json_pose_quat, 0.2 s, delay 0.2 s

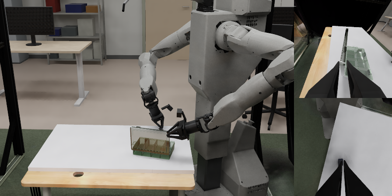R 335 -25 21, -37 5 -93, 12 99 1, 5. L 446 338 155, 79 -47 -39, -48 -87 10, 20. Camera 1061 1694 881, -33 -88 -34, -94 35 0
{"right": {"position": [0.335, -0.025, 0.021], "rotation": [0.190, -0.058, -0.980, -0.015], "gripper": 0.005}, "left": {"position": [0.446, 0.338, 0.155], "rotation": [0.175, 0.814, -0.180, 0.525], "gripper": 0.020}}

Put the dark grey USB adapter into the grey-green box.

{"right": {"position": [0.330, -0.027, 0.024], "rotation": [0.195, -0.055, -0.979, -0.013], "gripper": 0.036}, "left": {"rotation": [0.175, 0.814, -0.180, 0.524]}}
